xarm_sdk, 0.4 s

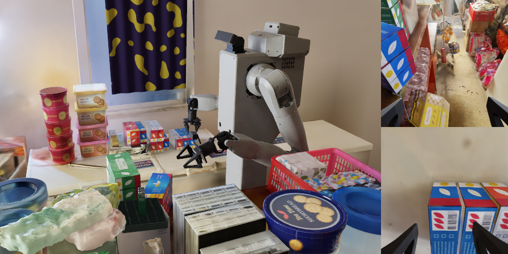R 102 -585 -80, 1 -3 -100, 100 2 0, 60. L 451 240 123, 94 -2 -35, -2 -100 0, 89. Camera 926 1636 820, -32 -88 -34, -94 34 0
right.set_servo_cartesian([101.5, -584.8, -79.8, 179.7, 1.4, 91.0])
right.set_gripper_position(567)
left.set_servo_cartesian([451.0, 239.5, 123.0, -179.8, -69.7, -1.2])
left.set_gripper_position(840)

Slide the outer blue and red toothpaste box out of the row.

right.set_servo_cartesian([80.7, -543.4, -116.3, 179.9, -0.2, 89.6])
right.set_gripper_position(584)
left.set_servo_cartesian([452.0, 237.6, 123.9, -179.8, -69.7, -1.2])
